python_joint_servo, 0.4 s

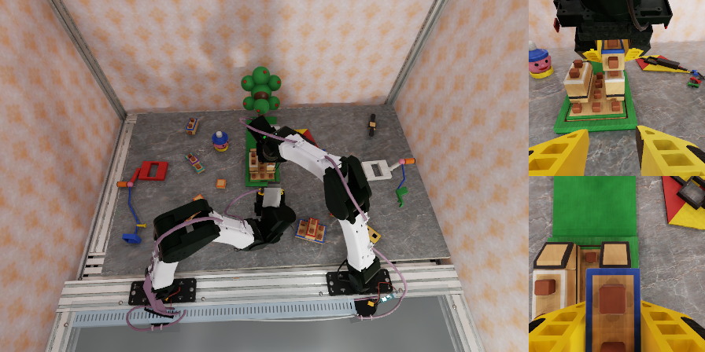R joints 36 121 102 -47 17 34, 433 -51 98, 48 -2 -88, -3 -100 0, 31. L joints -66 114 53 31 -62 -27, 290 -42 91, 97 -6 -24, -6 -100 0, 37. Camera -175 4 956, 52 -3 -85, -5 -100 0
right.servo_j([0.622, 2.106, 1.773, -0.821, 0.305, 0.596])
right.gripper.move(0.031)
left.servo_j([-1.147, 1.987, 0.919, 0.538, -1.081, -0.471])
left.gripper.move(0.037)

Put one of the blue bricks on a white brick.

right.servo_j([0.625, 2.111, 1.748, -0.802, 0.312, 0.596])
right.gripper.move(0.000)
left.gripper.move(0.036)
